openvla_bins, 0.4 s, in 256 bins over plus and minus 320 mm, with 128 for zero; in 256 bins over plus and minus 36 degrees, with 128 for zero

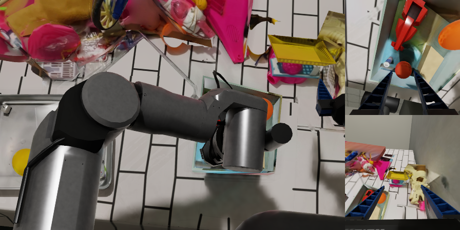R 344 -60 817, -2 -61 79, 100 -3 0, 101. L 125 94 965, -1 21 98, 97 -25 6, 55. Camera 1005, 0 -27 -96

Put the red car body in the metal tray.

128 128 128 128 128 128 255 128 125 117 128 128 128 72
